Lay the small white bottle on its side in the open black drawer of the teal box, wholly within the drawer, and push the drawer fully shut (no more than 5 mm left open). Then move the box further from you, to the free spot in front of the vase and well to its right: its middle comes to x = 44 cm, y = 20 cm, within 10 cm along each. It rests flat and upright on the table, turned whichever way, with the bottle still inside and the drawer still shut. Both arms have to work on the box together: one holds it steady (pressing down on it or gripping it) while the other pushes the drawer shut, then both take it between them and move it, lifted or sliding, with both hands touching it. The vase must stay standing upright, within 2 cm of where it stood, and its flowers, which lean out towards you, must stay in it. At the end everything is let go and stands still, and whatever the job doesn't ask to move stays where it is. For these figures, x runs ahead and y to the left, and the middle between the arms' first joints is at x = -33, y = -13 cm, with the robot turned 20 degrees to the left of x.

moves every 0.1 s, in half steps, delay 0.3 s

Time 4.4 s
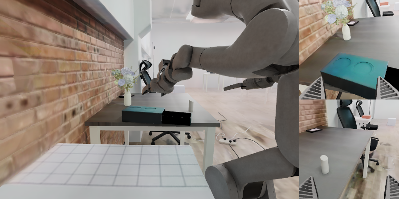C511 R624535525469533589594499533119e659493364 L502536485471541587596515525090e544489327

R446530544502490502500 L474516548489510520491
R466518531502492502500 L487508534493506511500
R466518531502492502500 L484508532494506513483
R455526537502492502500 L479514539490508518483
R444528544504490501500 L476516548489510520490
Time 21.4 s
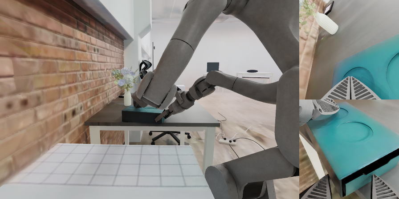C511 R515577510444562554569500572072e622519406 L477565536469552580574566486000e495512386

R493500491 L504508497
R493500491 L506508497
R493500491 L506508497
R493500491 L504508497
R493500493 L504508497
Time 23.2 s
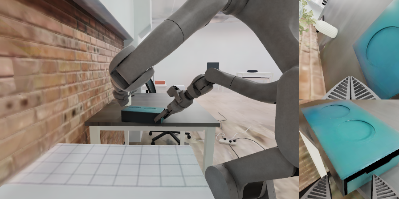C511 R514577509445565552569500573072e622520410 L455561530486550585554576464000e481492376

L507544505501512508500
R497500496496500499500 L518542510503508504500
R497500496 L511532509503506504500
R500498502 L513512508
R503502506e506508517 L515496506
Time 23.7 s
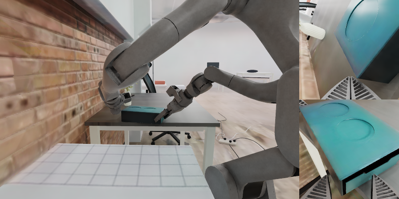C511 R514577509446567551569500572072e621521413 L450573527494551586542580456000e478490380

R501500506500500500494e507508519 L519492505
R499496508502500498494 L521494503
R492492501500498500491 L523492503
R485490496498498502494 L525490503
R485490494 L525492505
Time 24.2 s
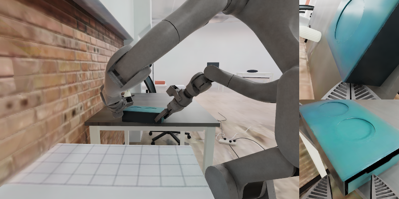C511 R514577510447568551569500572070e622521416 L452576528495550586540580456000e479492381

R485480492 L525484507
R485468492e496502515 L525474507
R483472492e498502514 L523480505
R483482494 L521492503
R482488490 L521498505
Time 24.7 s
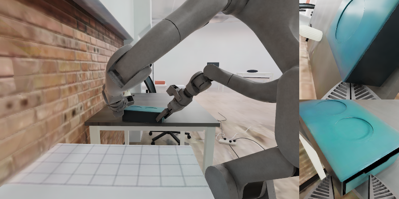C511 R516577511449569552570498572062e621521416 L453575527493550586540581457000e479492380

R481488491 L521496505
R481488491 L521494505
R482488490 L521494505
R482488488 L521496505
R482488488 L521496507
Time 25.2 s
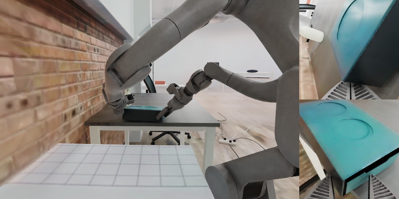C511 R516575512449569552570498571062e622522418 L453573527493550586540581456000e479491379

R486490500 L526496515501502494500
R491490511 L530496524500502488500
R500490530499498506495 L540496543502500484500
R504490540501498506495 L544494554504498483500
R507488551501498508495 L547492564505498489500
R508484559501498508506 L548490568503498494500
R503484548501498508500 L543490559
R503486548501498508500 L543486561502500498500
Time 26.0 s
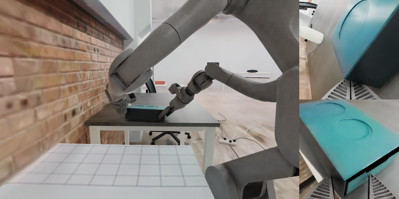C511 R520575520449568552571498571061e623523423 L457574534495550586548577458000e480495383

R506488554501498508500e518506544 L548488566
R505488550503498506500 L547486562502500500500
R505486552503500508500 L545486564504500499500
R508488555501500508500 L550488568504498497500
R503486548501498508500 L545488562
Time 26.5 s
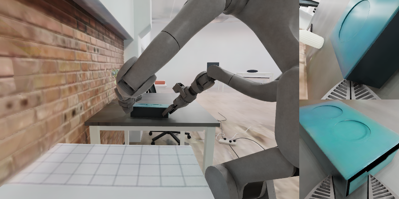C511 R526575535448566554571498570058e627525432 L463575546492551586550576459000e483500393

R501486548501498508507 L543486563502500498500
R504486556501498508500 L548488568502500498500
R503488550501498508500 L547488562
R503486550503500508500 L547486564504500497500
R506488554503500508500 L548488568502498500500
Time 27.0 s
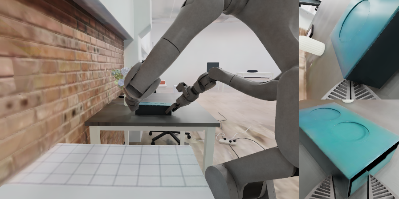C511 R533575549448564557573498569058e630525440 L470575559489550586551577461000e486504404

R503488548501498508500 L547486564
R503486548501498508500 L546484566
R504486554501500508500 L548486572504500497500
R501488548501500506500 L545484564
R498488541501500506500 L545486558
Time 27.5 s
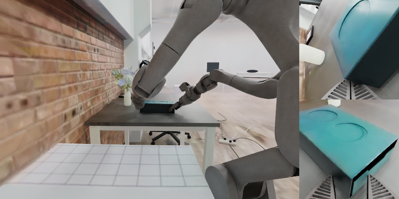C511 R539575563448562559574498567057e633525447 L476575571487551585552577463000e490507416

R495490535501498508500 L542490553
R494490531501498508500 L539490549502502498500
R493490523501498506500 L536488543
R488490512499498506500 L533486534
R483494508499498506507 L530490526
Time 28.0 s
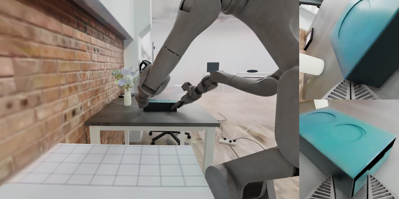C511 R545576577449559562576498565057e633523454 L482575584485551585553576464000e496506429

R482498504499498506500 L528496524
R482498504499498506500 L529498522
R484496502499498506500 L529496522
R484498500 L529494522
R484500500 L531496520
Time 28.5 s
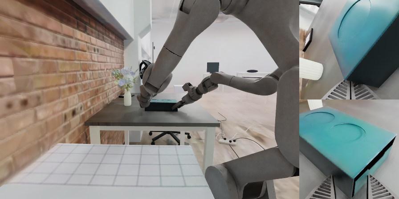C511 R547577581449559563577498564056e634522457 L484576589484551585554576464000e498505435

R486502500 L531498518
R486502498 L533500518
R485502492 L532498514
R484502490 L532498510
R484502488 L531498508
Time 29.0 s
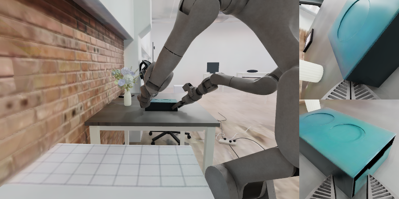C511 R547577584448557564577498564056e633522458 L484577591484550585554577465000e500504437

R484502488 L531498508
R484502488 L531498508
R484502488 L529498508
R484502488 L529498508
R484502488 L531498508
R495500493498498502514 L512498502
R506500497 L492500499
R524486485498498502516 L482488484
R541474474498500502510 L470468472
R555460448498500500530 L480446446502498502518
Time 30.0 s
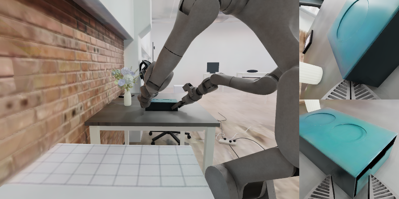C511 R547577584448557563576499564064e634522458 L485577592486550585554576464000e499504437

R563448433498500498526 L487436425500498502518
R566442424496500499533 L500436411498498500540
R566442422496500499521 L503436407498498500540
R550454437498500498511 L506448424500500502540
R534466453 L506460445500500502540
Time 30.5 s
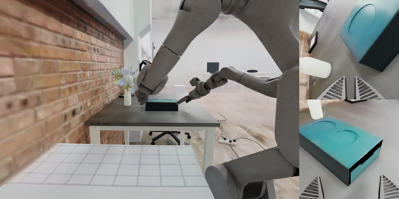C511 R558565575447556563576500565104e644525451 L482566581487549586554576465020e493506424

R519486475 L502480469500500500540
R509500489 L499490490500500500540
R503506495 L498498498500500500534
R501504496 L500494500500500500520
R502504498 L500494502500500500508
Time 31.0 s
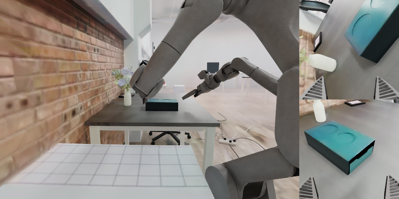C511 R567555565447557563576500565119e650527445 L483556567486550586554576464093e489506410

R502504498 L500494502
L498496502
L498496502
hold
hold
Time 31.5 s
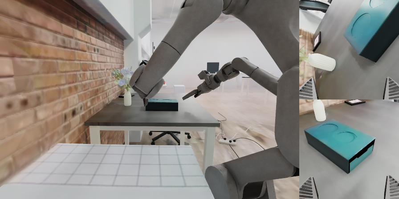C511 R567555564447557563576500565119e650527444 L483556567487550586554576464118e488506410

hold
hold
hold
hold
hold
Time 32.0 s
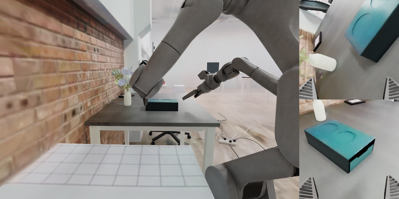C511 R567555564447557563576500565119e650527444 L483556567486550586554576464118e488506410

hold
hold
hold
hold
hold
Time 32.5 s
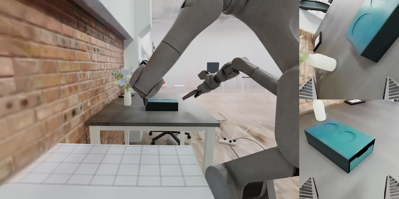C511 R567555564447557563576500565119e650527444 L483556567486550586554576464118e488506410

hold
hold
